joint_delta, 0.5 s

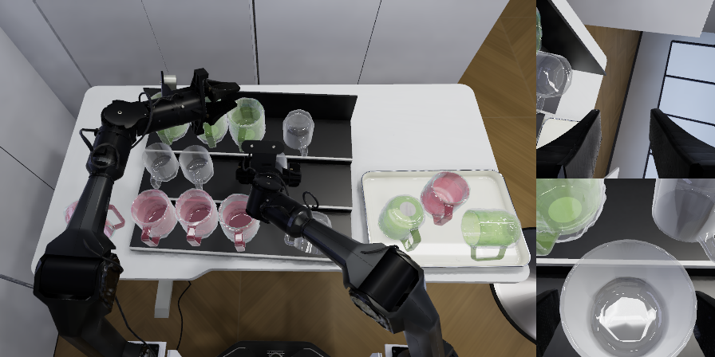R joints 51 118 -95 -45 49 76, 425 14 113, 71 -3 -70, -5 -100 0, 88. L joints -3 104 -98 -73 55 -15, 481 92 305, 54 -78 -30, 24 -20 95, 34. Camera -7 -7 881, 46 3 -89, 2 -100 -2

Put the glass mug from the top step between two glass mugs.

R497421494580570387501 L475477539399494488501
